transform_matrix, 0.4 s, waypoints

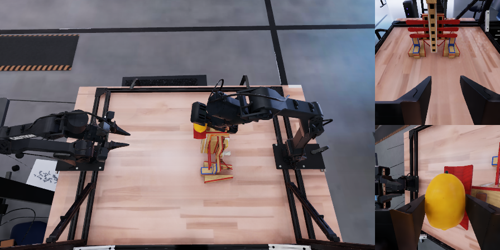R 22 -34 349, 24 58 -78, 2 -80 -59, 45. L -3 241 253, -2 -88 -48, -100 1 1, 37. Camera -301 15 1024, 42 0 -91, -1 -100 0
right matrix: 0.971 0.021 0.239 0.022 -0.126 -0.804 0.581 -0.034 0.204 -0.594 -0.778 0.349; gripper: 0.045
left matrix: 0.007 -1.000 -0.017 -0.003 -0.484 0.012 -0.875 0.241 0.875 0.015 -0.483 0.253; gripper: 0.037

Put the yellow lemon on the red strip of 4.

right matrix: 0.971 0.020 0.239 0.022 -0.126 -0.804 0.581 -0.032 0.204 -0.594 -0.778 0.345; gripper: 0.000
left matrix: 0.005 -1.000 -0.019 -0.003 -0.504 0.014 -0.863 0.238 0.864 0.014 -0.504 0.249
